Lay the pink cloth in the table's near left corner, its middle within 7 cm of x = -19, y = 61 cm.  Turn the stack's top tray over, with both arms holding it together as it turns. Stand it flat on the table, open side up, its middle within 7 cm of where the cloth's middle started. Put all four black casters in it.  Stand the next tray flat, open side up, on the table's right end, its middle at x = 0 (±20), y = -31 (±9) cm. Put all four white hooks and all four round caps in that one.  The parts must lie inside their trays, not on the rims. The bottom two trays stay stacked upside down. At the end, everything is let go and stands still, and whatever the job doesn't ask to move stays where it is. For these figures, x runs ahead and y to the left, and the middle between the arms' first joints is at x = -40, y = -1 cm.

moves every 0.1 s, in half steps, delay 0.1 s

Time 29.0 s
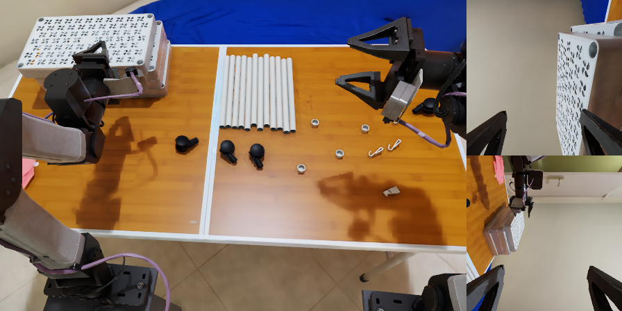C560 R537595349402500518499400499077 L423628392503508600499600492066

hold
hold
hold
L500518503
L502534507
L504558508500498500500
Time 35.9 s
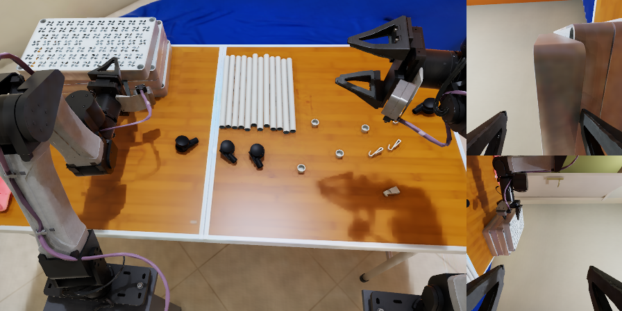C560 R537595349402500518500400500077 L424643396507502600497600498065

L478522518491500495500
L462524526491498495500
L452528531490498497500
L456534526488498496500
L464538523485498496500
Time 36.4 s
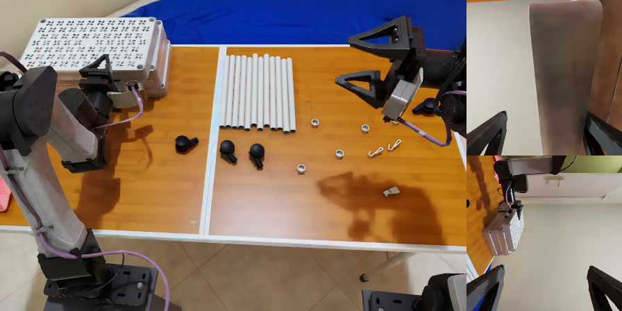C560 R537595349402500518500400500077 L417642399505499600497600501065

L487532513485502496500
L506526505487502494500
L512528502487502494460
L508528499487502494460
L506526499489500494460
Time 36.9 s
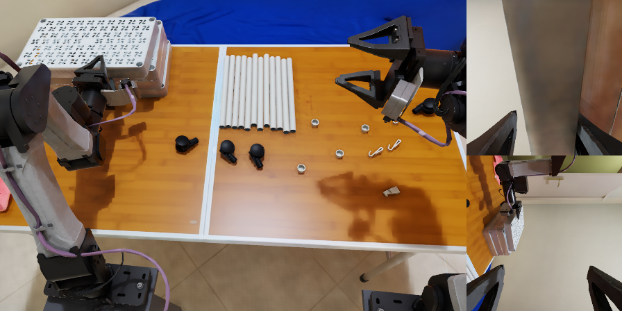C560 R537595349402500518500400500077 L413643401505499600497600501034

L506526499489500494466
L506526499491500495466
L506524499490500497467
L504510498491500498490
L504496495491500498490
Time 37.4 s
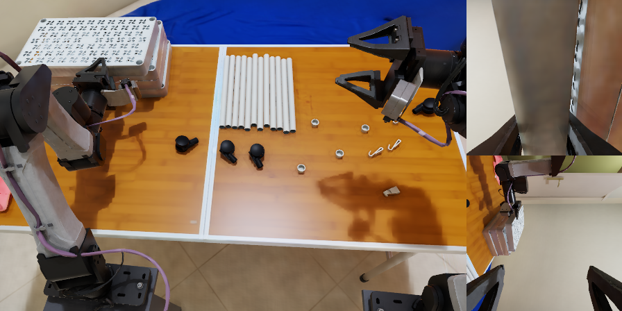C560 R537595349402500518500400500077 L414643401505499600499600501034

L503464493494500498490
L502436491494500498490
L501428493
L501424496
L500438497507500501490
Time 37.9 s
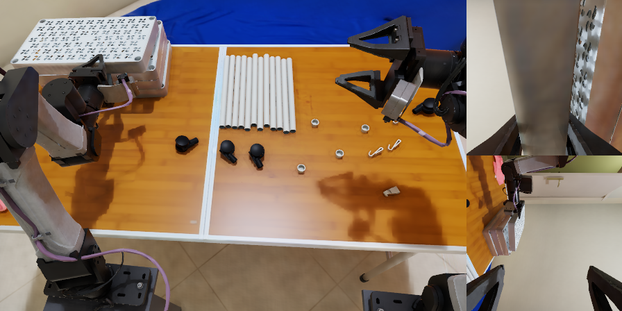C560 R537595349402500518500400500077 L414638399505505600500600494034

L500450500509500502490
L499454502513500503490
L499450502515500504490
L499448502515500504490
L499448502515500504490
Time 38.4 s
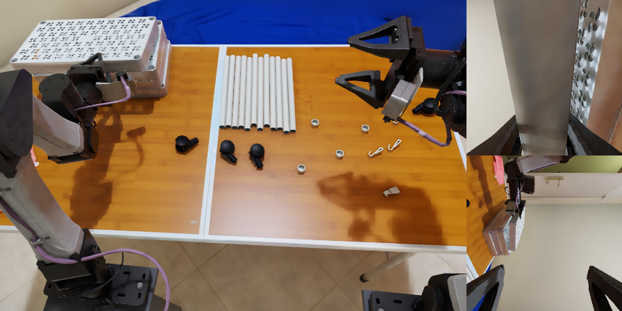C560 R537595349402500518500400500077 L414638399505508600501600492034

L499450502515500504490
L499456502515500504490
L499468504510500503490
L499478504509500502490
L499482504509500502490
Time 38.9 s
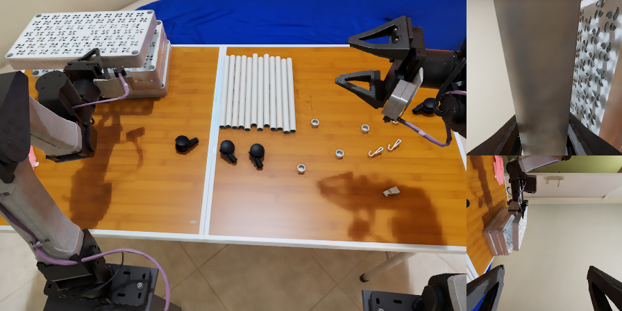C560 R537595349402500518500400500077 L414634399505505600501600495034

L499482504507500503490
L499484504506500502490
L500492503
hold
hold
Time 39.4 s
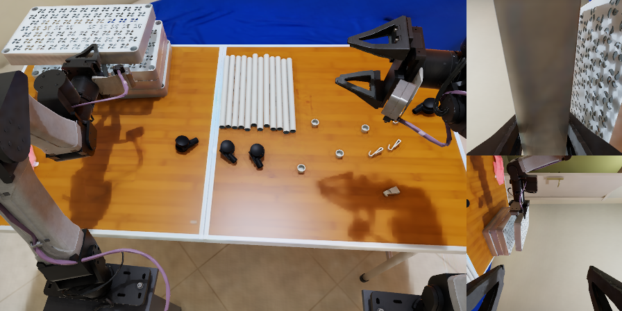C560 R537595349402500518500400500077 L414631400505501600500600499034

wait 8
R497510500 L511500493498506499490
R497518500 L520496488498512499490
R494538501 L544490474498528499490
R492556501 L562486460497540500490
R490556500 L578490450494550501490
R493544499 L588496447492554501490
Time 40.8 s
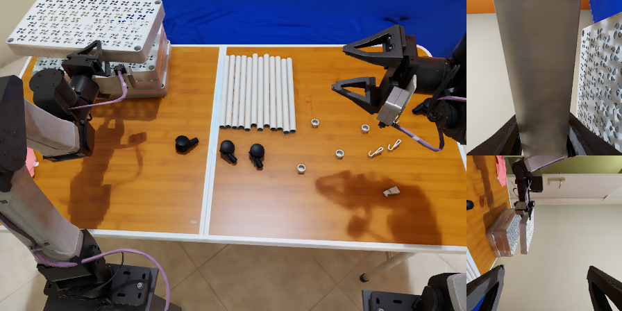C560 R536601349401501517500400501077 L420626397517497598499600503034

R497520500 L591502444489556501490
R500508500506502499500 L591508444487556500490
R500506500 L592510443486558499490
R500506500 L592512443484558500490
R500506500 L593512441483558499490
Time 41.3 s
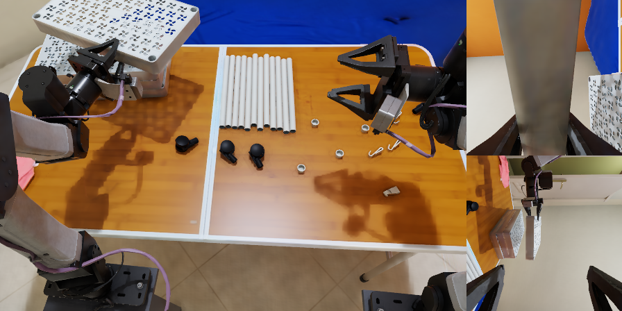C560 R535604349401501517500400501077 L436619387551496586498600506034

R500506500 L591510440483558499490
R500506500 L589508440484558500490
R500506500 L587506442484558500490
L585500445484558500490
L584494447484556500490
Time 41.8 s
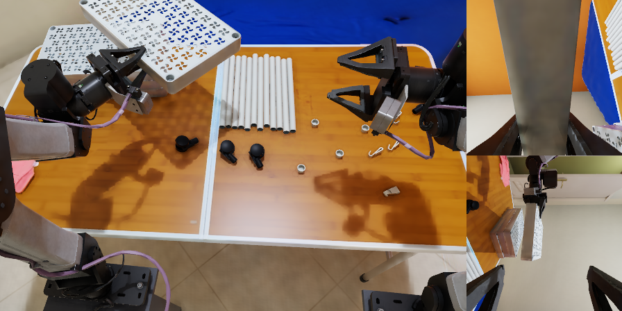C560 R535605349402501517499400500077 L453615376578498563499600505034

L582492445486556502490
L581494444484556500490
L581496444483554502490
L578498444483554502490
L575498447480552502490
